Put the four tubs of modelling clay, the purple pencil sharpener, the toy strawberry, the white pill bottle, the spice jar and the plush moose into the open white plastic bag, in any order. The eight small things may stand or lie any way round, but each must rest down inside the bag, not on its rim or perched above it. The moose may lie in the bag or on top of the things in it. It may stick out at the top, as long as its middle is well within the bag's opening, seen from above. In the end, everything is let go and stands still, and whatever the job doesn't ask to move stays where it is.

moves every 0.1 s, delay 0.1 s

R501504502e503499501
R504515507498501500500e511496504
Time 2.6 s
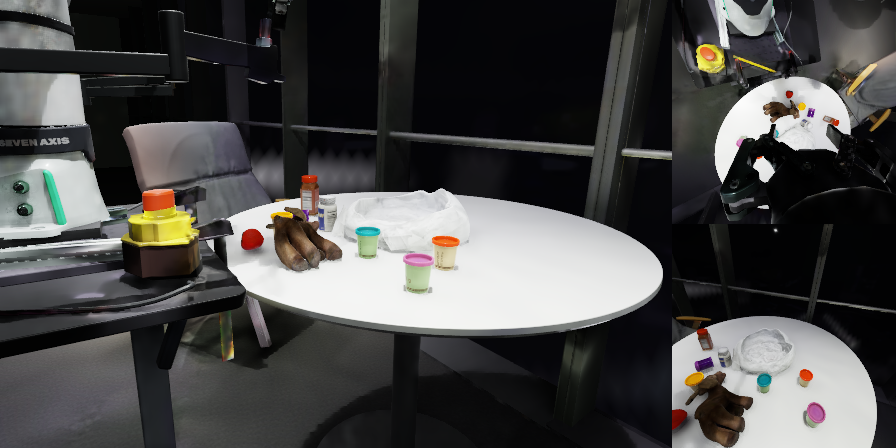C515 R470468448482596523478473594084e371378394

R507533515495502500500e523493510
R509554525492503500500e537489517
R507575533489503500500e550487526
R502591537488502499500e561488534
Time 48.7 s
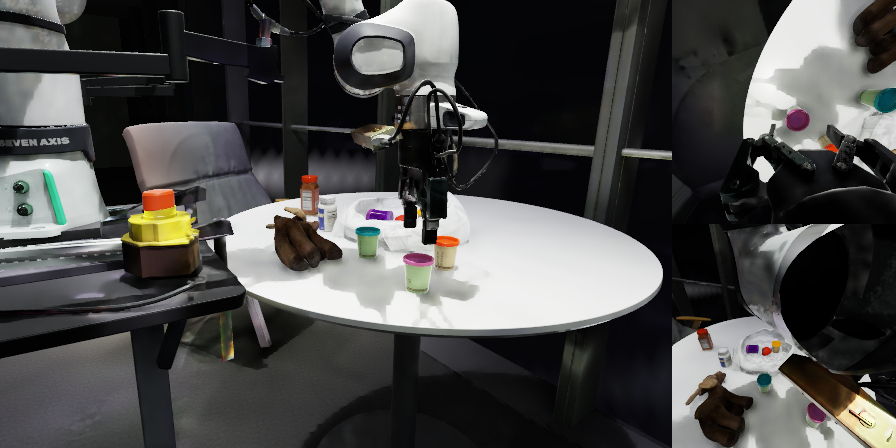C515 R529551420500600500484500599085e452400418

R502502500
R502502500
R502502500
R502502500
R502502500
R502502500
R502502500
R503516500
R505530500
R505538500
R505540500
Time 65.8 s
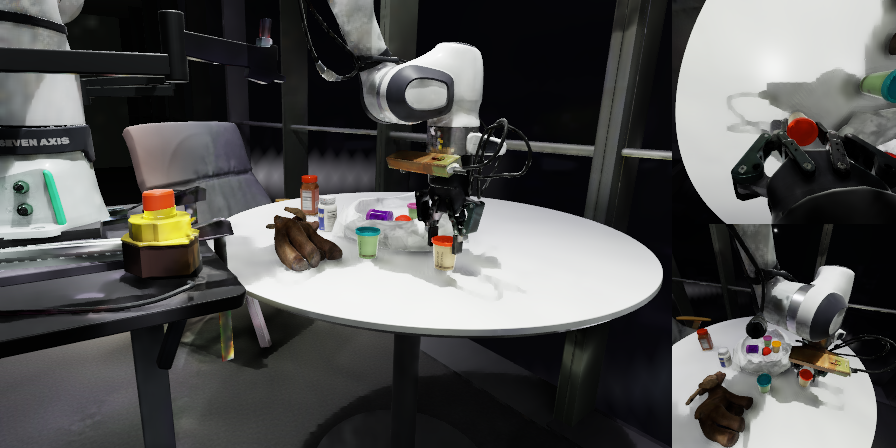C515 R547563446499600500440499580051e463417425

R500458505
R495444509
R485439519
R475439528
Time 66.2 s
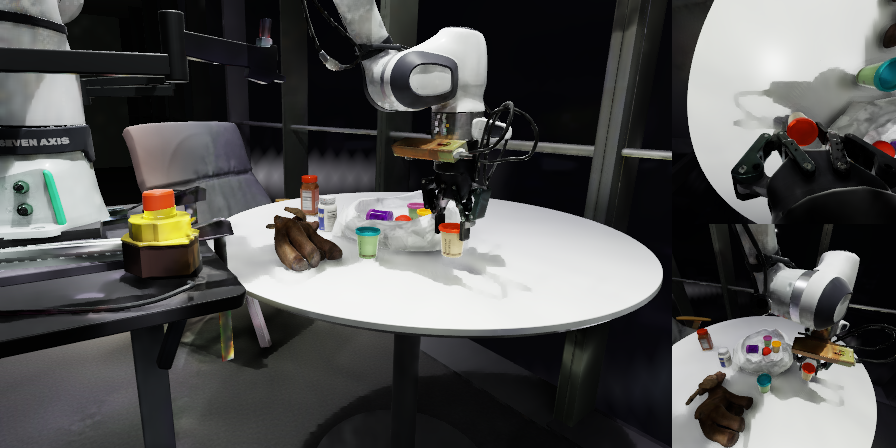C515 R550553448502600502441500580051e460413425

R464442540498500503490
R458445548498500503490
R455449551498500503490
R456452550498500502490
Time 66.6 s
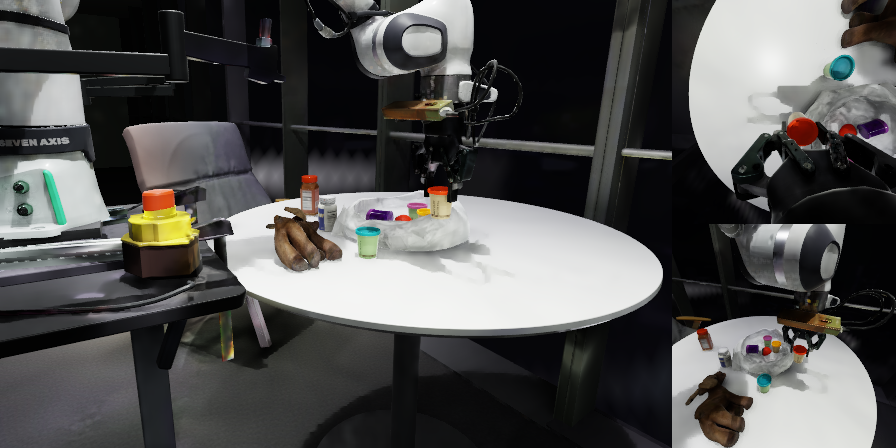C515 R545540461501600502440499580051e454405428

R459463543498500502490
R463474536497500502490
R466491531497500502490
R469504529497501501490
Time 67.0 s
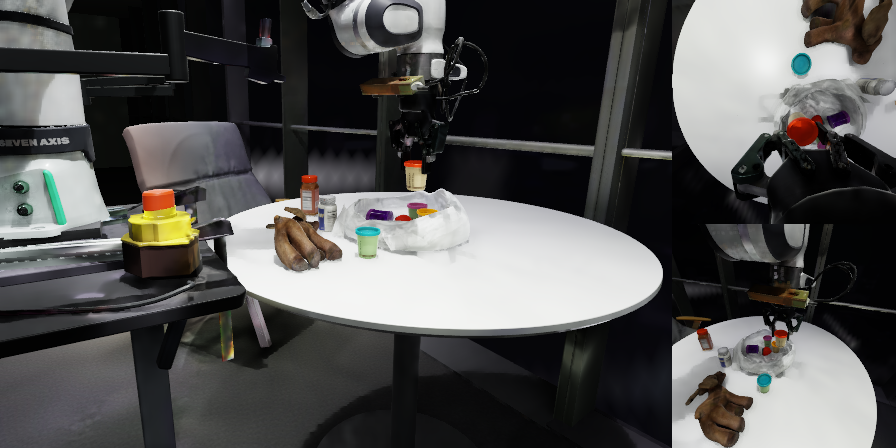C515 R535530479501600503440498580051e447399433

R475508519497501501490
R478514520497500500490
R482519522497500499490
R483523526497500499490
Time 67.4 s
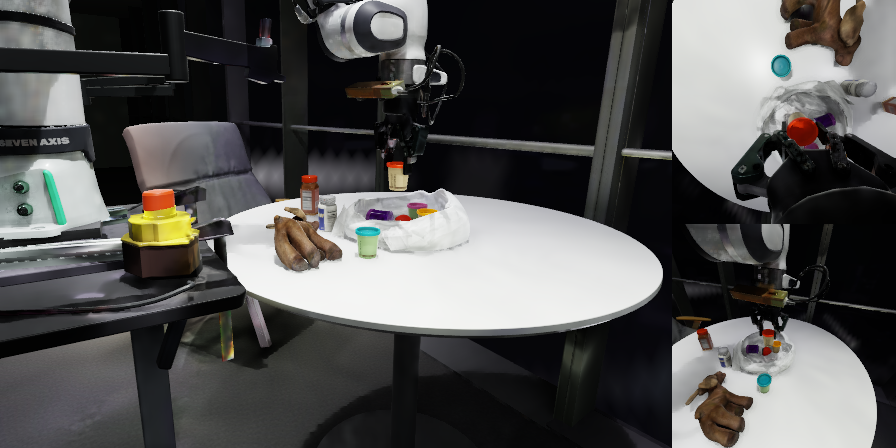C515 R528534487498600502440497580051e446399437

R486520522497500498490
R489518521497499498490
R493515518498499498490
R496512515
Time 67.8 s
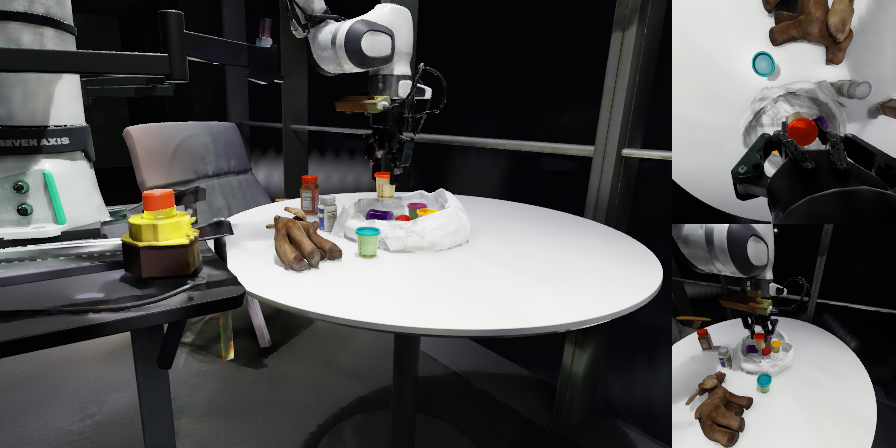C515 R522540495498600502440497580051e446402440

R497510513
R498508511498500498490
R499506509498500498490
R500505508497500498490
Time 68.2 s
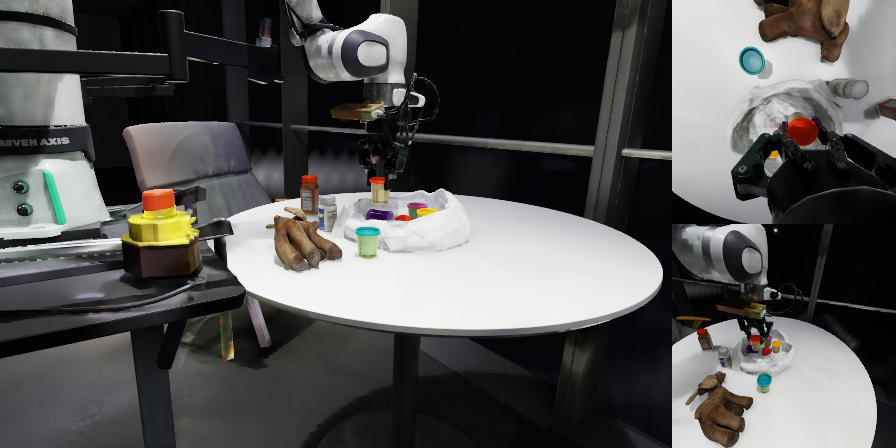C515 R520543498498600502440497580051e447404443

R500505507497500498490
R500505507498500498490
R500505507498499498490
R501503505498499498490
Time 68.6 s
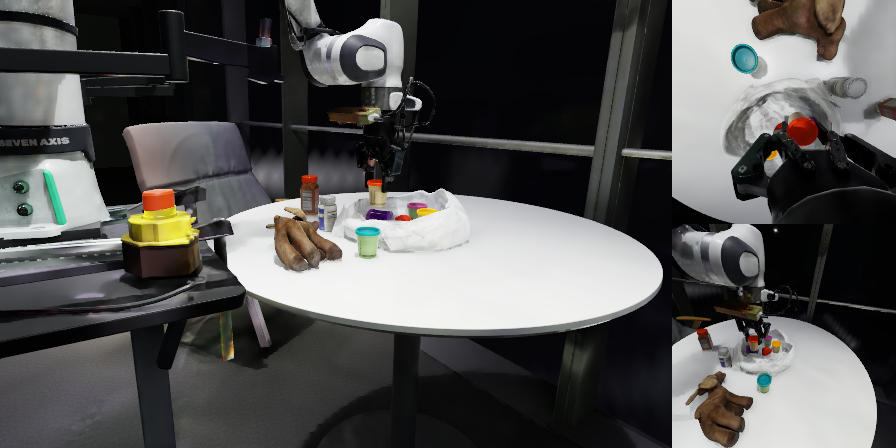C515 R519545501498600502440497580051e447405444

R502501503498499498490
R502500501498500498490
R503499500498500498490
R502499500498500498490
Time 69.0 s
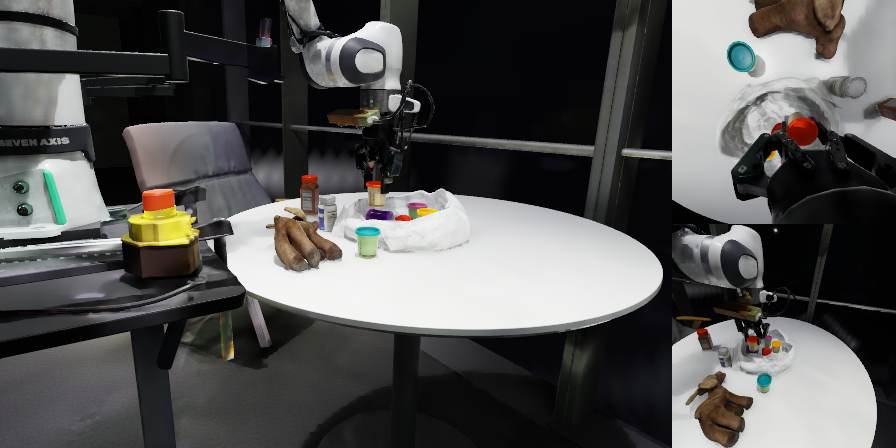C515 R519546502498600502440497580051e447406445

R502499500498500498490
hold
hold
hold
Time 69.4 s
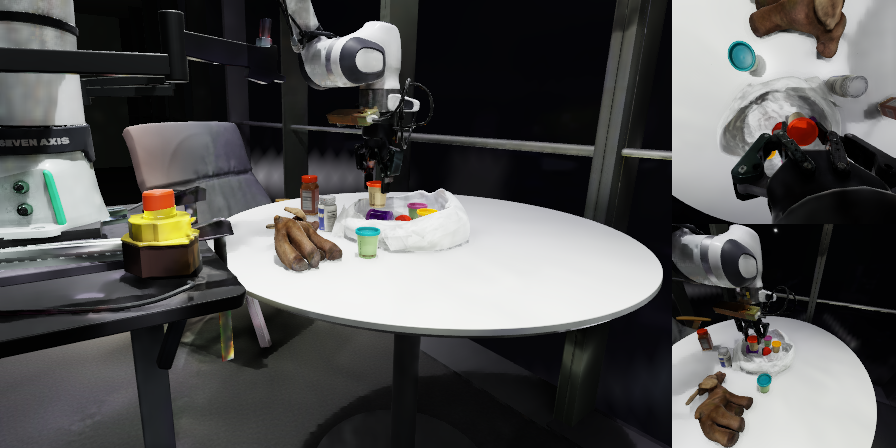C515 R519545502499600501440499580051e447406445

R501500498
R501500498
R501500498
R501500498
hold
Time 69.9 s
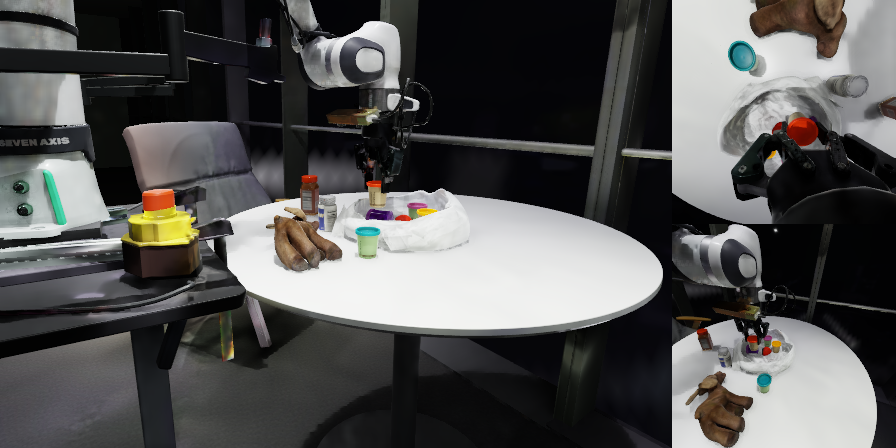C515 R519545502500600501440499580051e447406445

hold
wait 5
R499513499499501500490
R499526498499503500490
R499537499
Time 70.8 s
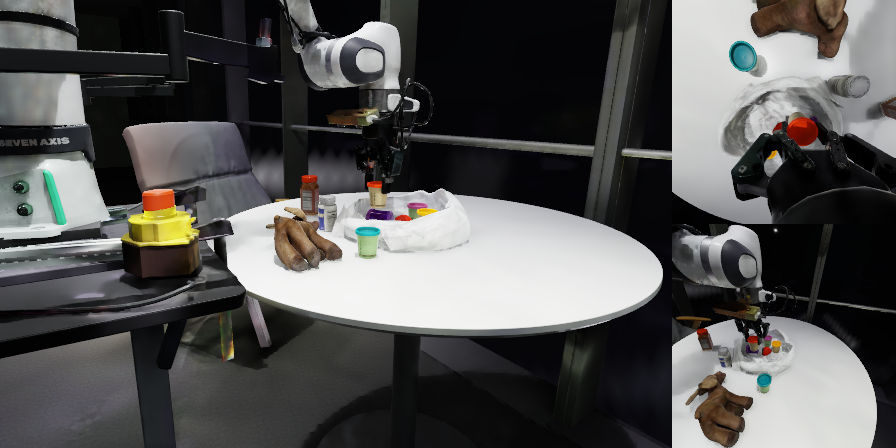C515 R519547501500600500440500580051e448408446

R500544500
R501540501
R503535502
R504522503
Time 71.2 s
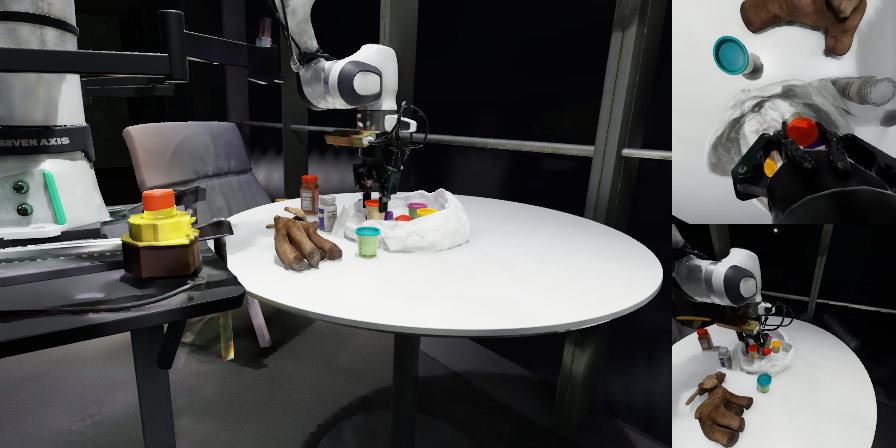C515 R518559500500600499442500581051e450413448

R504511503
R504504503
R503501502
R501502501
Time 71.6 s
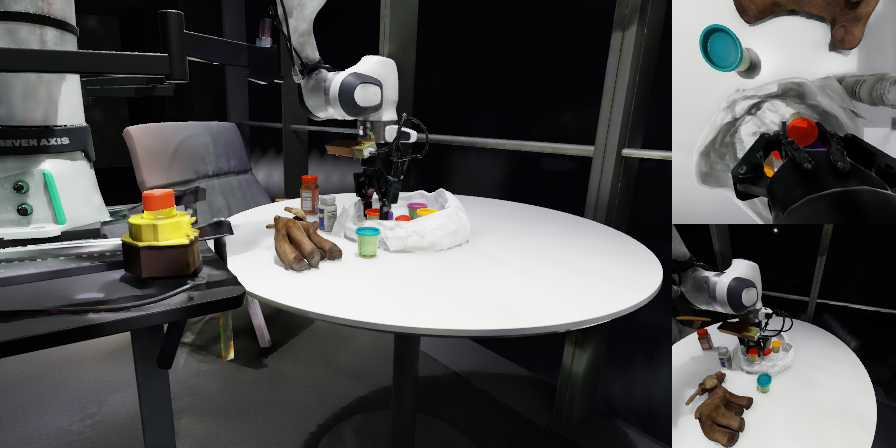C515 R519562501500600500442500581051e452416449

R501503500
R500502500500501500514
R500501500500501500510
R500487500500501500510
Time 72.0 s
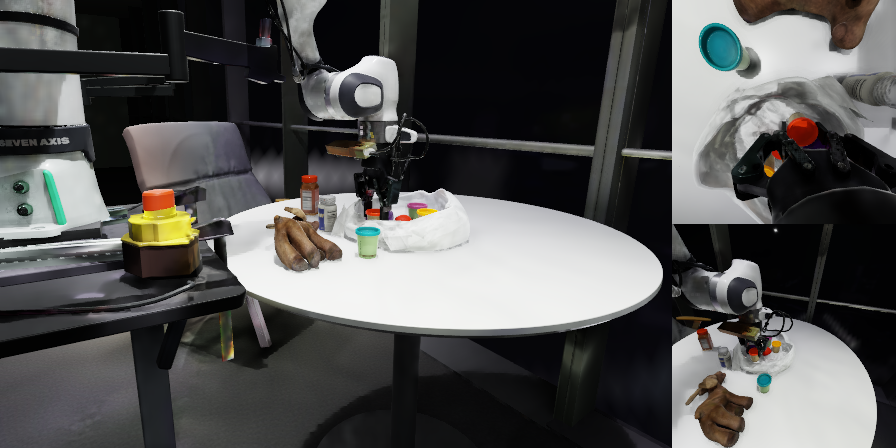C515 R519562501500600500442500581056e452416449

R500473500
R498460495500500500500
R495451488499498501500
R487451471498496502500
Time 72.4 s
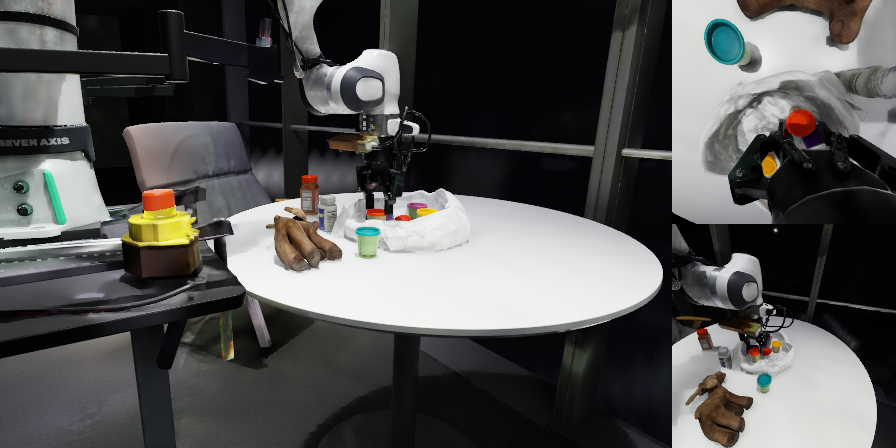C515 R522556502502600501442500581060e450412448

R482455456498494503500
R479468445498492503524
R477479439499492503524
R477486443499492503521
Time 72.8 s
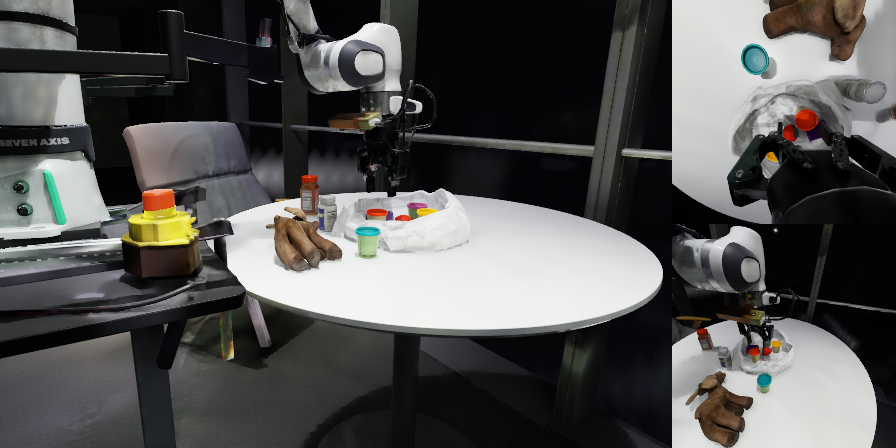C515 R520546491502600499438502578072e447404442

R477495447500492502512
R478500451501492501500
R479503455501492501500
R482502467501493501500
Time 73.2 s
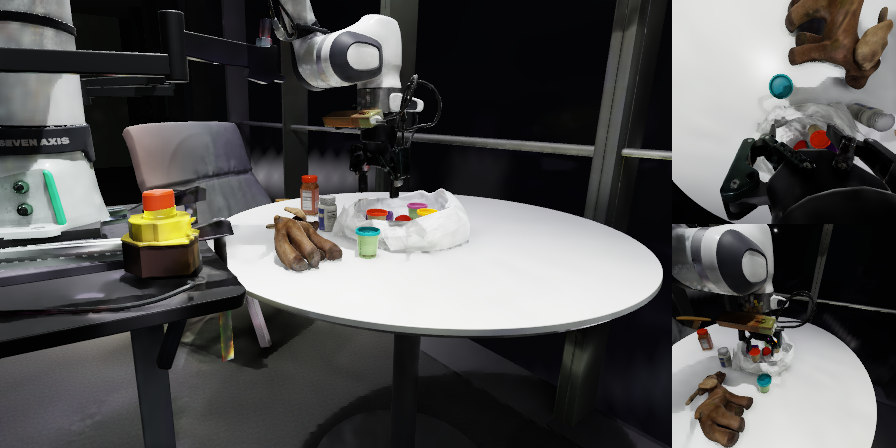C515 R518546478501600499434502575084e446399437

R484502473501494501500
R486502479501494501500
R487503481501495501500
R489503483501495501500
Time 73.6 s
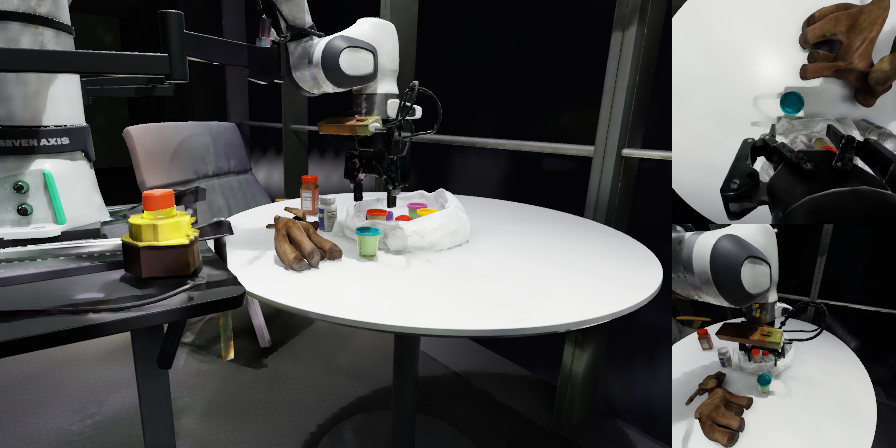C515 R515549470501600498431502572084e446398434

R490502485502496501500
R491501487502496500500
R492501489502496500500
R492501490501496501500
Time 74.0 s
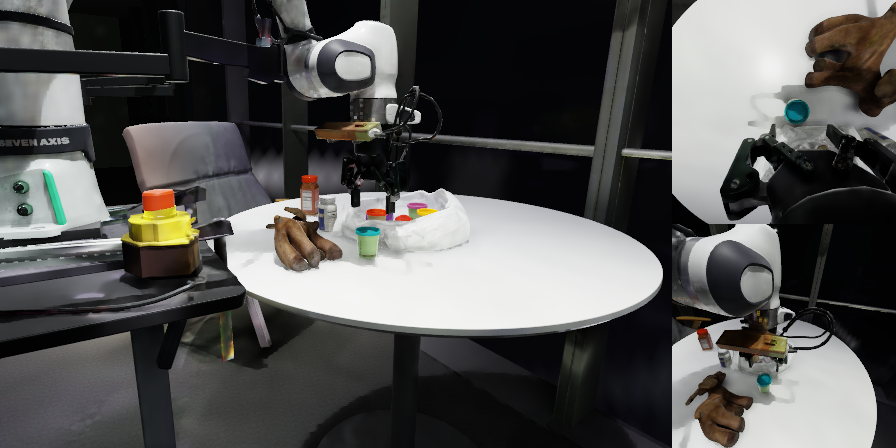C515 R514551465501600499429502570084e447398432

R492501491501497501500
R493500492501497501500
R494500494502497501500
R494499496502497500500
